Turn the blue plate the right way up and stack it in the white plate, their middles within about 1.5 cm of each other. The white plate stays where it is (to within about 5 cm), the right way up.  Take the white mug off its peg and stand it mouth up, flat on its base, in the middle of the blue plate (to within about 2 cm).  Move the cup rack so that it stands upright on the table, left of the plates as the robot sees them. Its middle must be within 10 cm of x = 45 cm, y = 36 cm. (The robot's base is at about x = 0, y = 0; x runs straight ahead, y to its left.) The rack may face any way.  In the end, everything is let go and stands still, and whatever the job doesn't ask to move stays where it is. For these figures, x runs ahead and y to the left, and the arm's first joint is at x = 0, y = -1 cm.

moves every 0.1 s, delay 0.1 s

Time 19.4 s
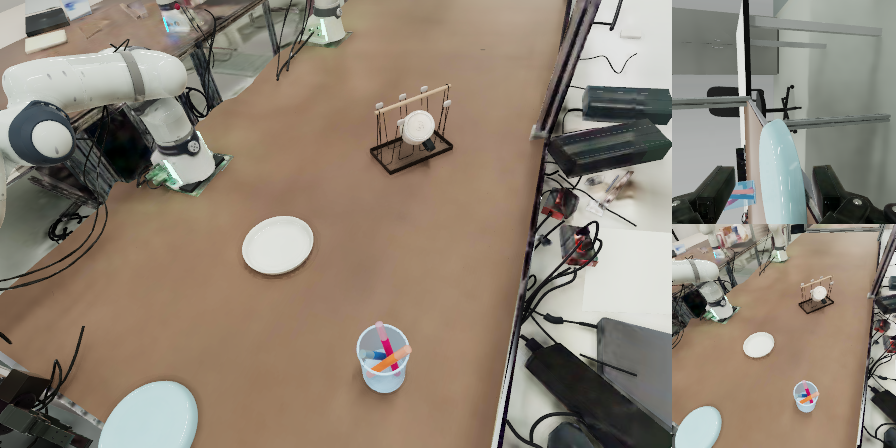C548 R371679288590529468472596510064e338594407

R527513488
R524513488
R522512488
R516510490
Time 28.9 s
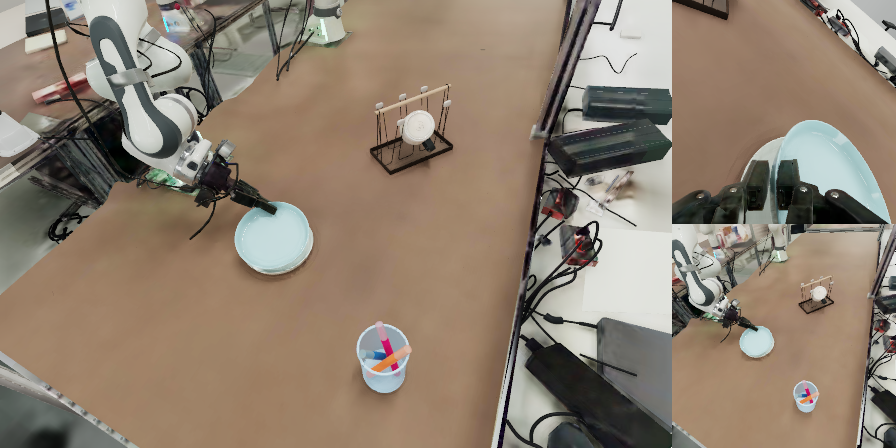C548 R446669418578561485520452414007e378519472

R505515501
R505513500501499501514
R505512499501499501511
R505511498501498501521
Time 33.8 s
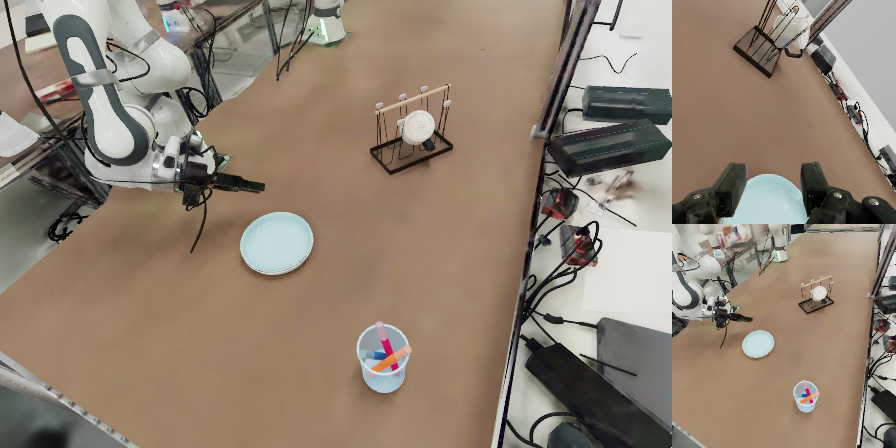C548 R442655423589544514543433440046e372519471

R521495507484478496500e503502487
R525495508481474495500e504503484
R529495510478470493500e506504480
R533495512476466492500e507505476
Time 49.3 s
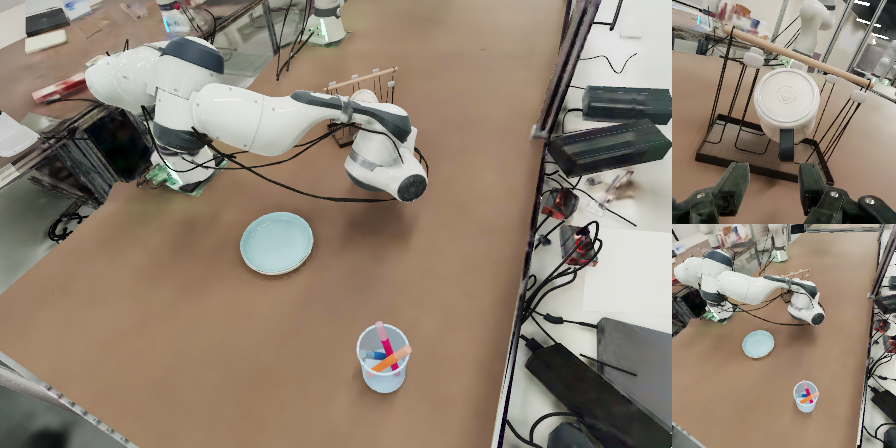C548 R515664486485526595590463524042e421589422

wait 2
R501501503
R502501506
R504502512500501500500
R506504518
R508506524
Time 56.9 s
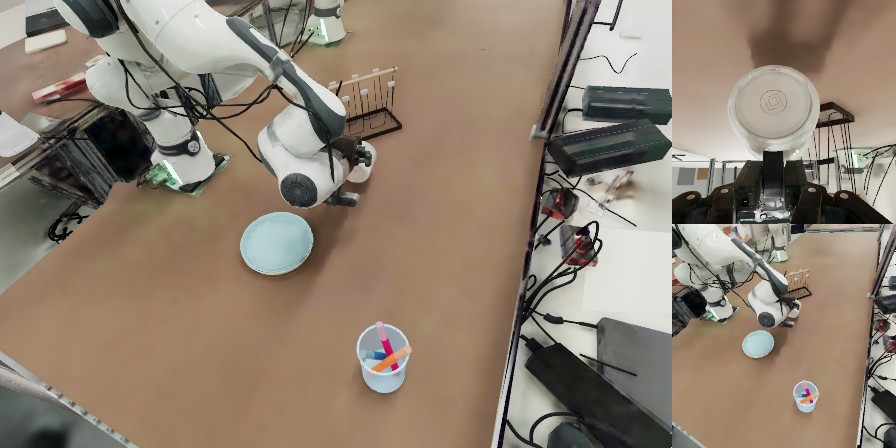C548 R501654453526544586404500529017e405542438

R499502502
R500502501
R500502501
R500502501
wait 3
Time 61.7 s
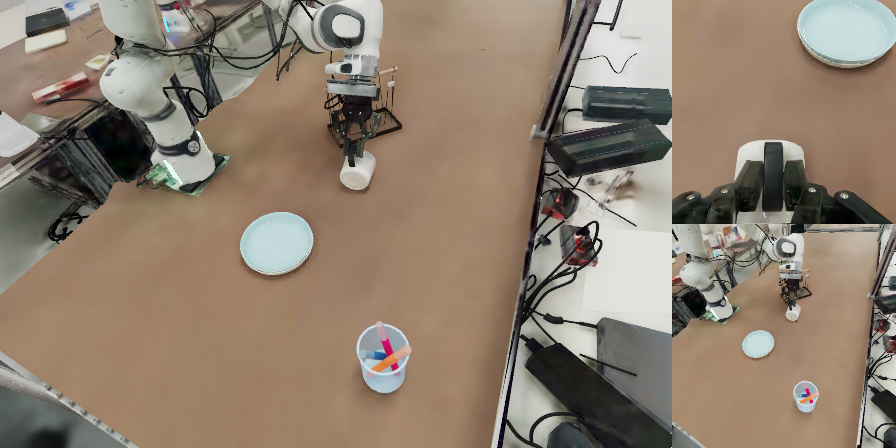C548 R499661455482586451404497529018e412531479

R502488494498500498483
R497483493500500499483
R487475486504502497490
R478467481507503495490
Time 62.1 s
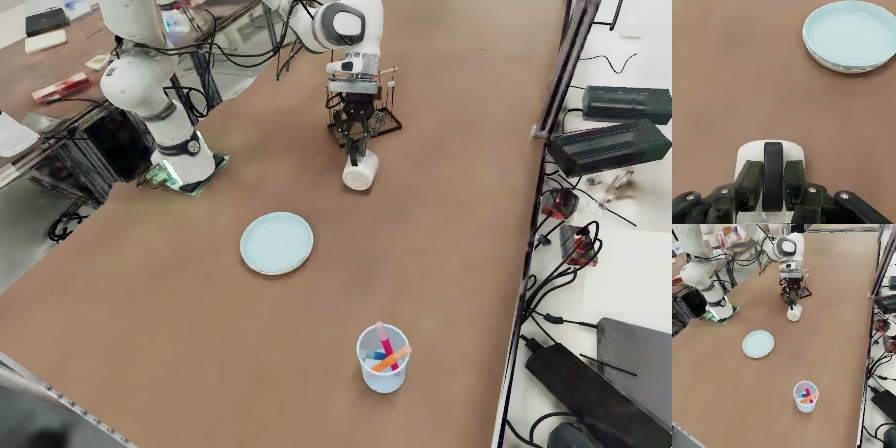C548 R500659453484584449404500530018e411531479

R465463474514505490490
R454463472520506487490
R444469468525508482490
R439474466528509480490
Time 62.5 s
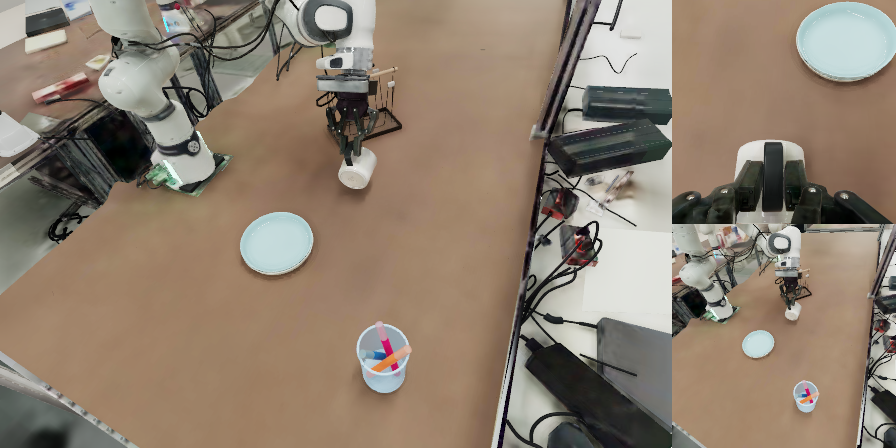C548 R496651445488591459407504536018e401525478

R438481466529510477490
R439486466529511476490
R442491467528511475490
R446493467527512475490
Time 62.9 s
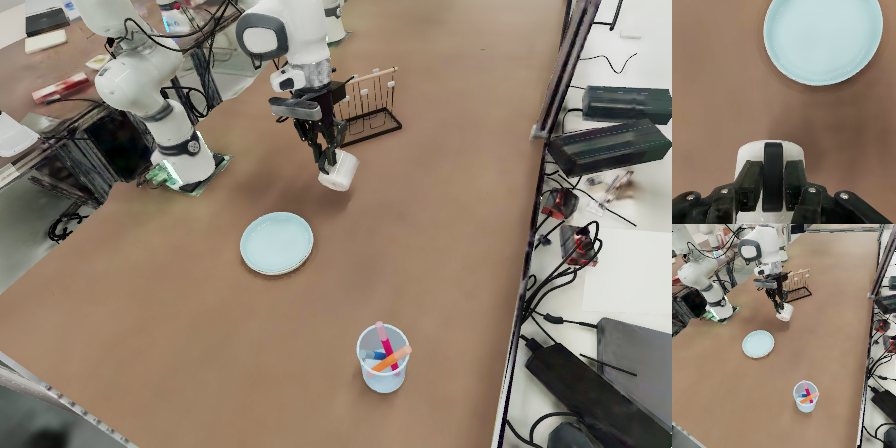C548 R480647433503599489413508549018e381519477

R450495466526512475490
R453496465525513475490
R455498464525513475490
R456499465526513475490
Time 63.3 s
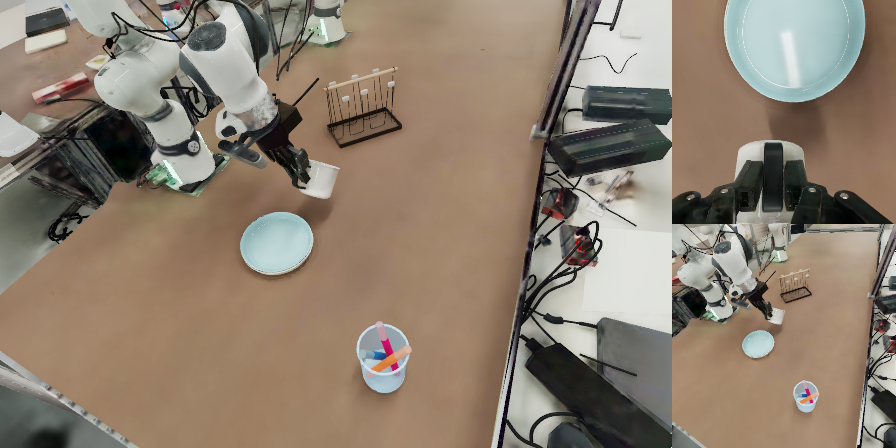C548 R464648421525596516422509562018e371518475

R458501465527513475490
R461505460526514476490
R465511454524513478490
R467518449522512481490
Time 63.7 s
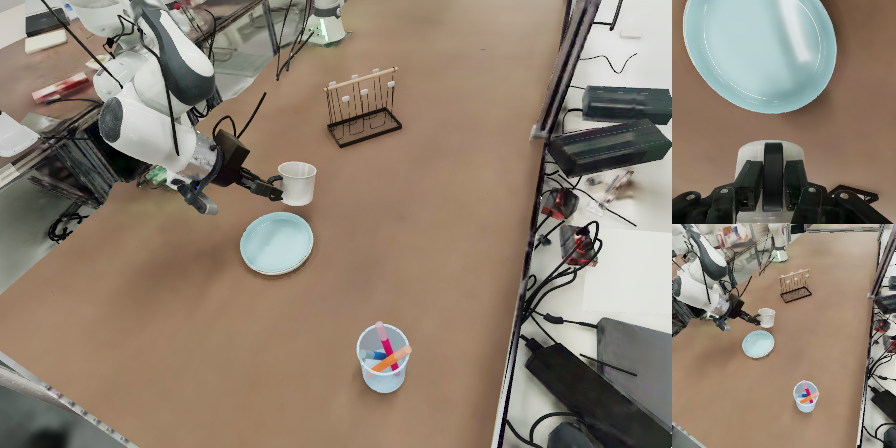C548 R449649412549578538433506574018e370520468

R470527446517510485490
R472535446513508488490
R478537452508506492490
R483535458504504494490
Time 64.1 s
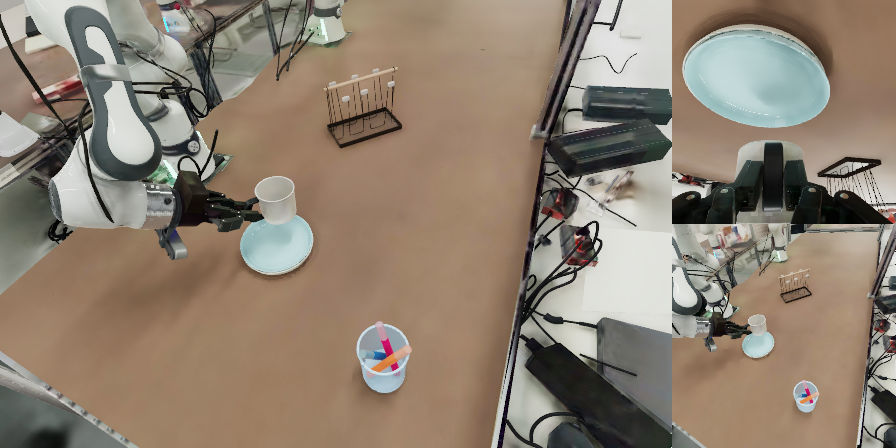C548 R438655400563562547441499581018e385526453

R492525467501503495490
R499515475500503494490
R504504483499503494490
R506497487499503493490
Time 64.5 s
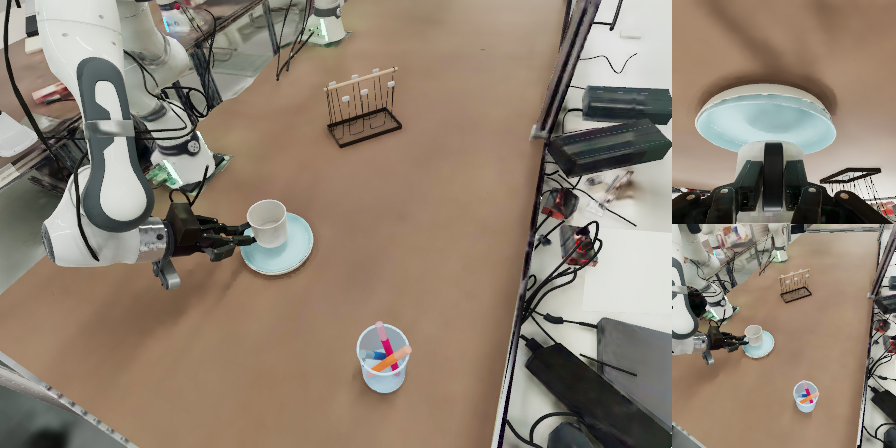C548 R432665393562561549441495580018e395535442

R506494490498504493490
R506493491498504493490
R505494492498504493490
R505494492498504493490
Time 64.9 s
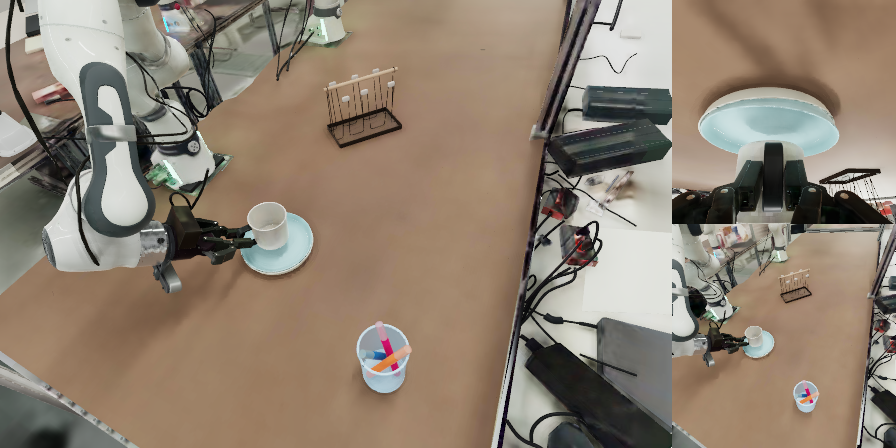C548 R433665392562561550440496580018e396536440

R503495494499504494490
R502496496499503496490
R502497499
R502499502
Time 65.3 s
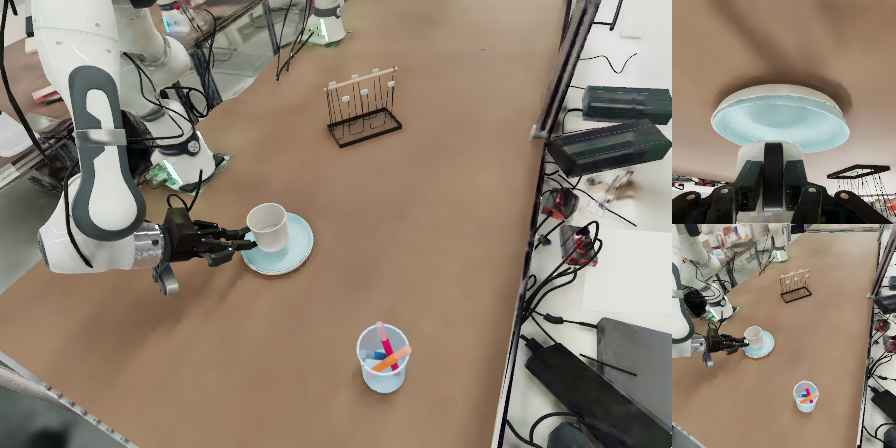C548 R433664389567558547443500582018e395536439

R502499503
R502499503
R500499503
R500499502
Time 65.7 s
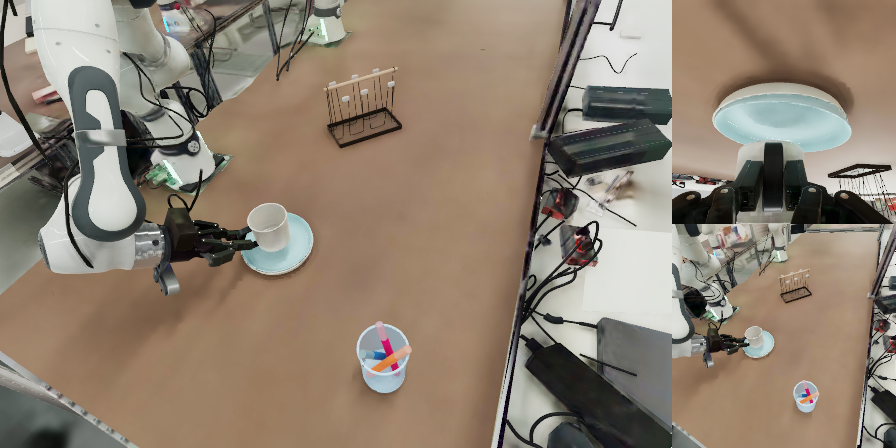C548 R434664389567557547443500582018e395536439

R500499502
hold
hold
hold
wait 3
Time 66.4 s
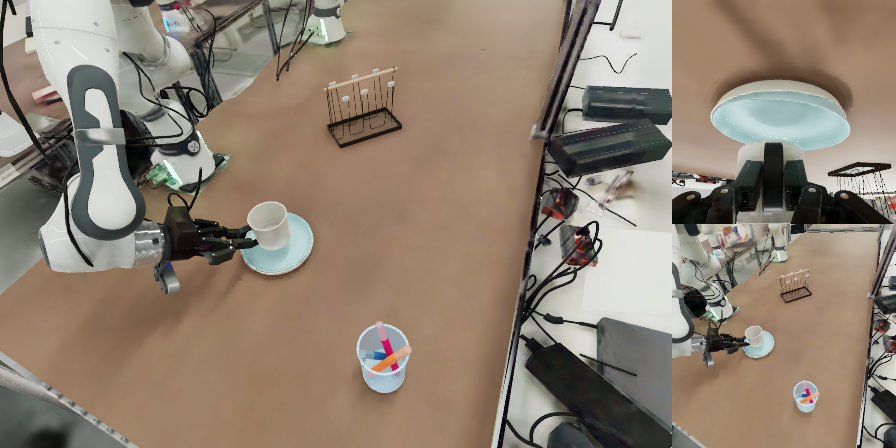C548 R434663390568557547443500582018e394536439

hold
hold
hold
hold
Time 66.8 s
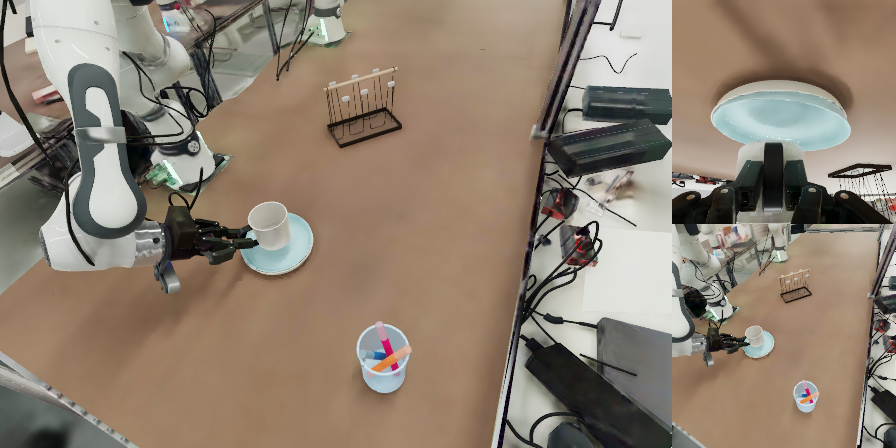C548 R434663390568557546443501582018e394535440

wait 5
R500502501
R499504502
R499509504
R498513506501500500490
R498519508
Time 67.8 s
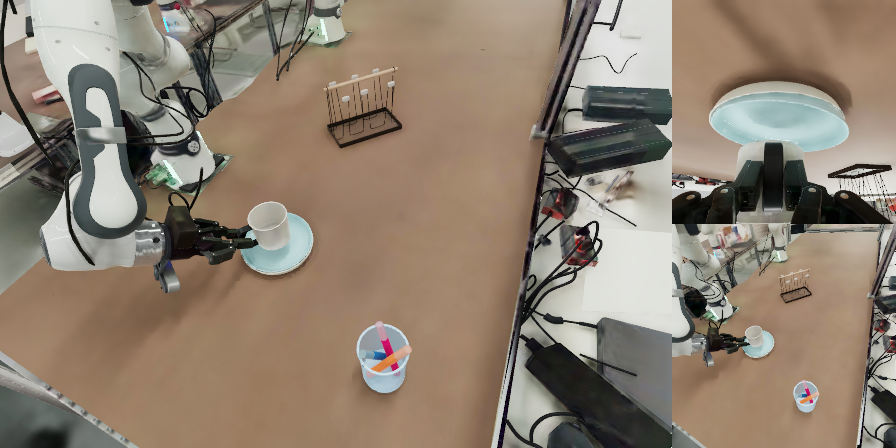C548 R434664391568558546443500583018e394535440

R499523508
R499526506501499500490
R500527504
R500524501
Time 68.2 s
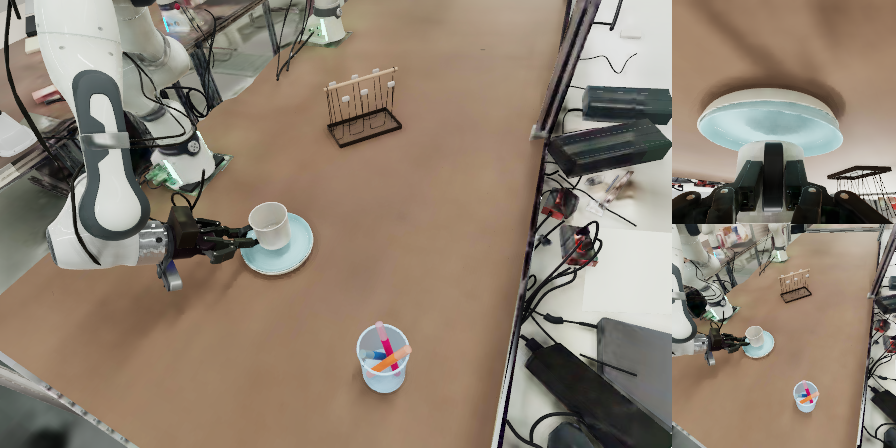C548 R433667393568557546444499583018e395536439

R500521499
R500516497
R500512496
R501510495500499499523
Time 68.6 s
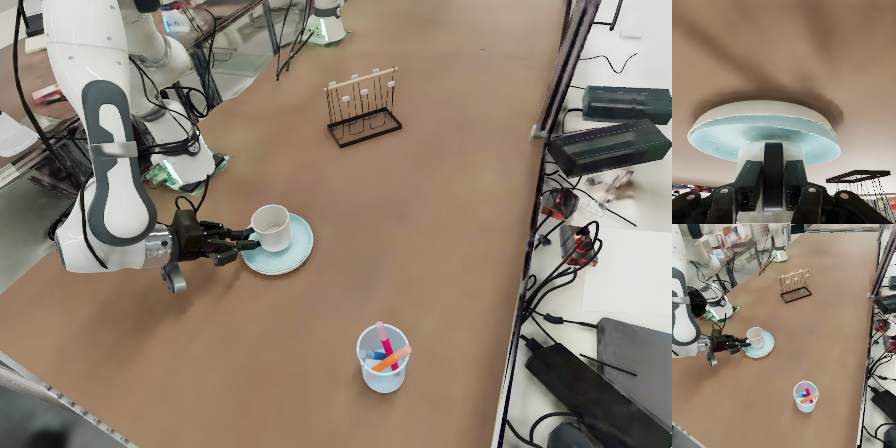C548 R433671395567557547444498583018e397538438

R501509495500499499523
R499507494500499499523
R497506493500499499517
R490501489500499499508
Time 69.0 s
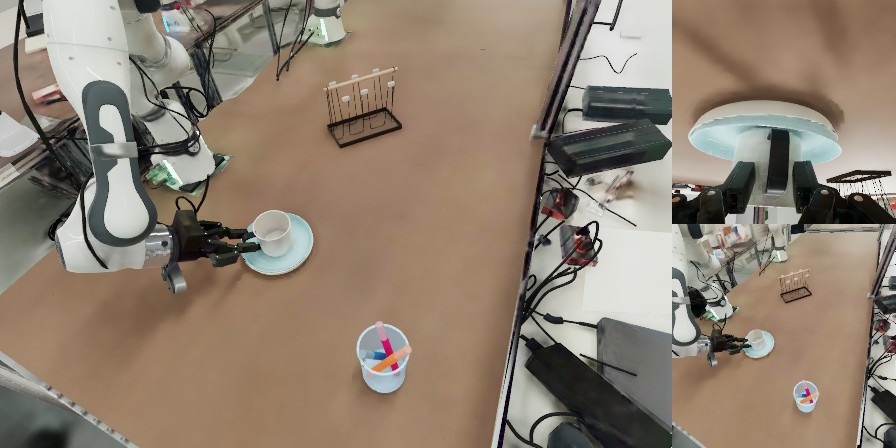C548 R433671394568557546444499583036e397538438

R485496486
R476485482500498500524
R469474480501497500524
R465462481501497500524
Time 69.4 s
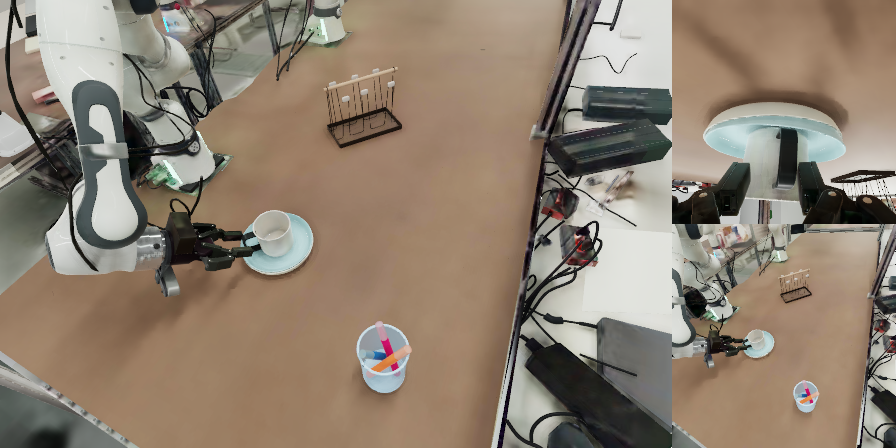C548 R431669390569557545445500584045e395537437

R465452482502497501515
R470449487502498501506
R475449491502498502500
R481460496503498502500
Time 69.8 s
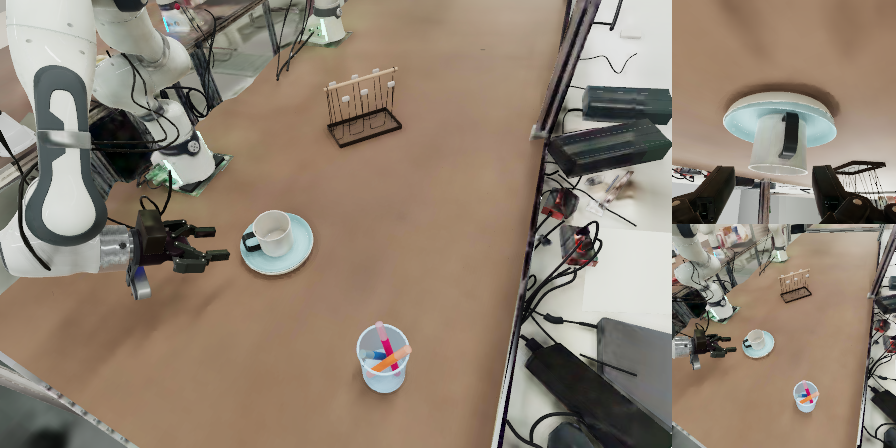C548 R423657384569557545445502583064e390535438

R485470500503498502500
R488483502503497502500
R490492504503497503500
R490497505503497503500
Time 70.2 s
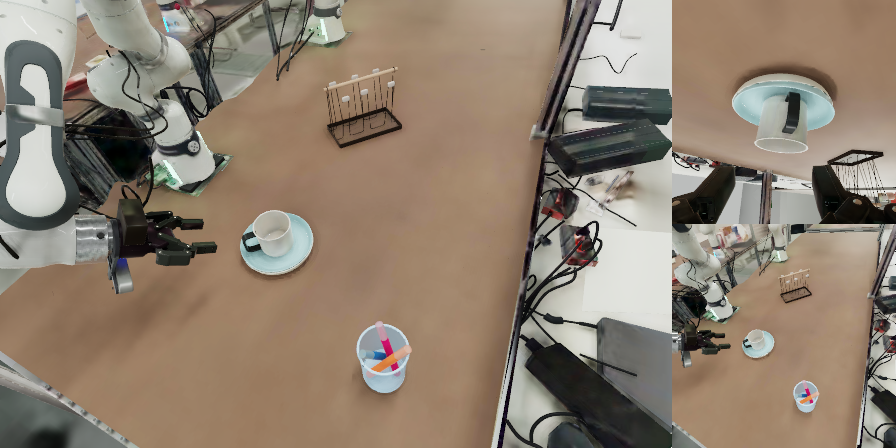C548 R420649382570556544445503584064e386532441

R491498505503497504500
R491498505503497503500
R491498505503498503500
R493497503503498503500
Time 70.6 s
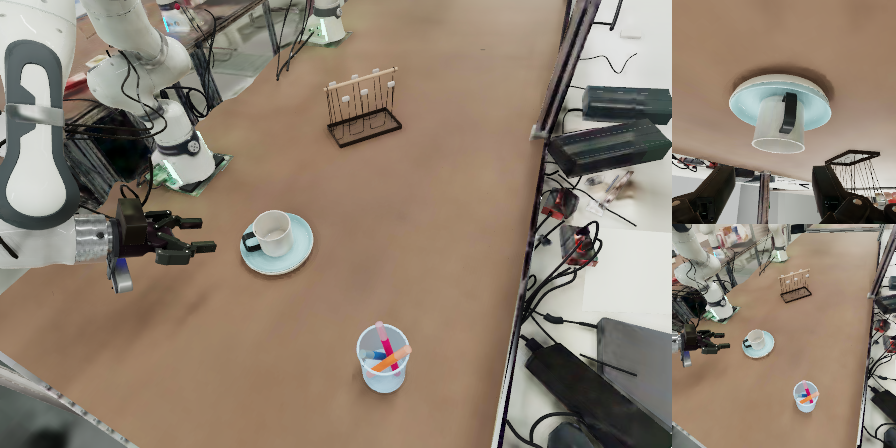C548 R420649382569556545444502583064e386532441

R495497501
R498498500
hold
hold
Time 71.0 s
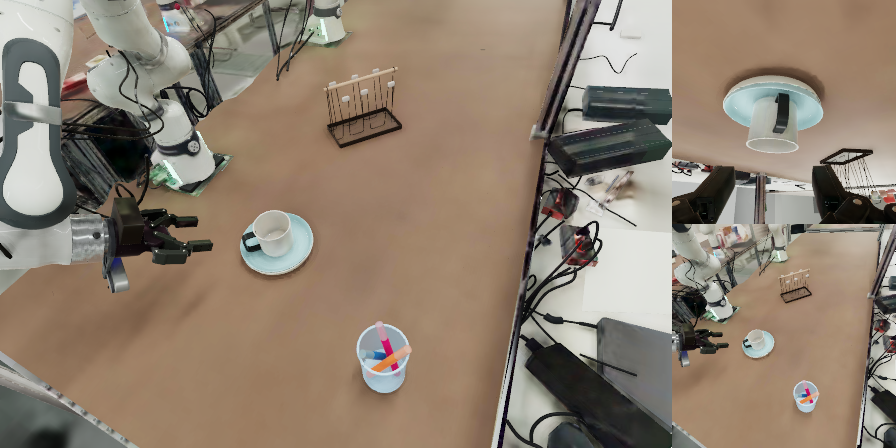C548 R418648383567557547443499582064e386532441

hold
hold
hold
hold
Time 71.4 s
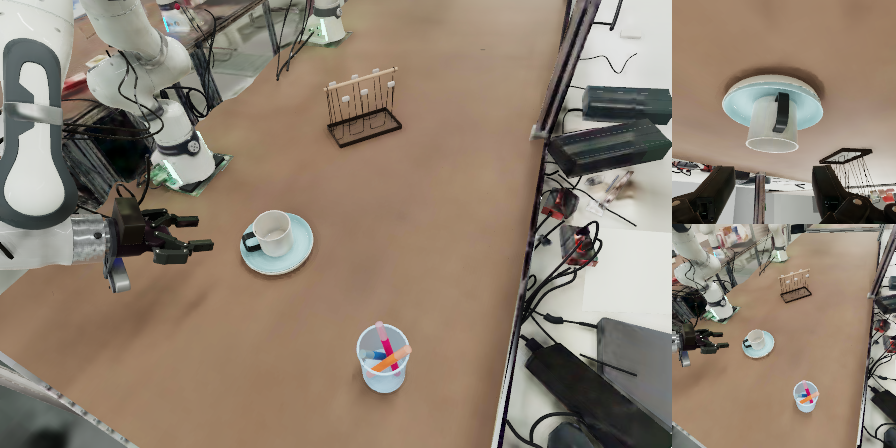C548 R418648383567557548443499582064e386532441

hold
hold
hold
hold
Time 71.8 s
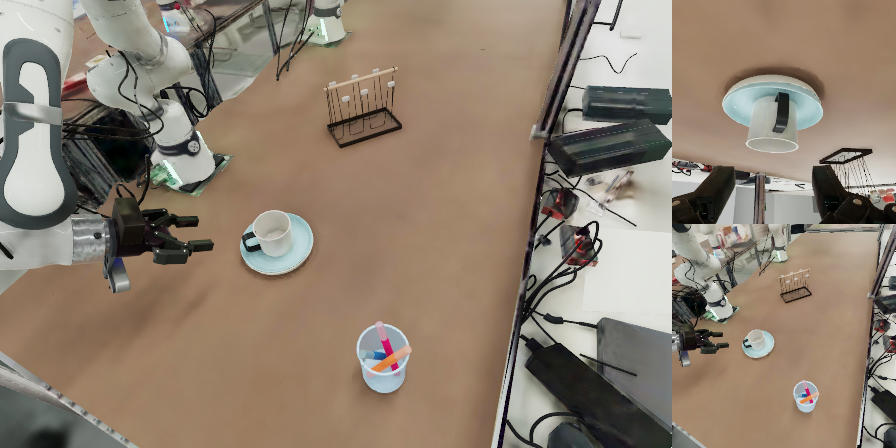C548 R418648383567557548443499582064e386532441

hold
hold
hold
hold
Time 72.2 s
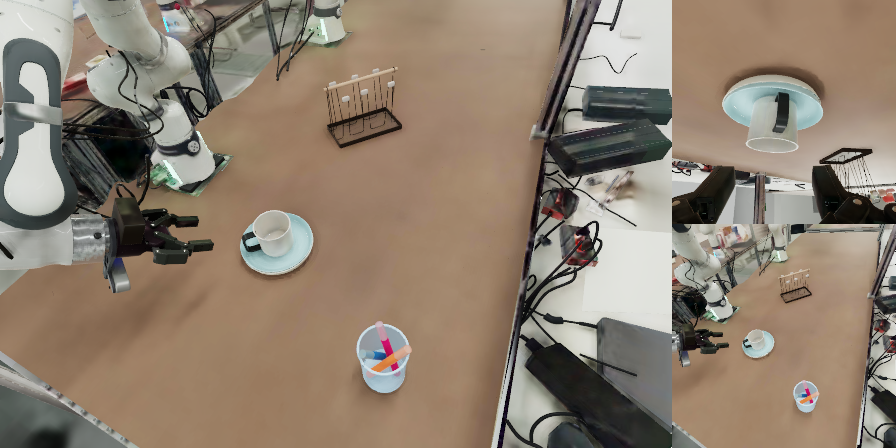C548 R418648383567557548443499582064e386532441

hold
hold
hold
hold
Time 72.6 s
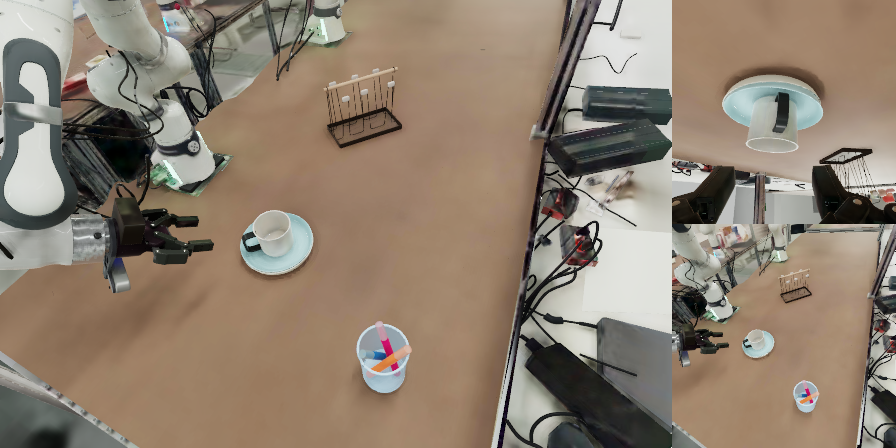C548 R418648383567557548443499582064e386532441

done
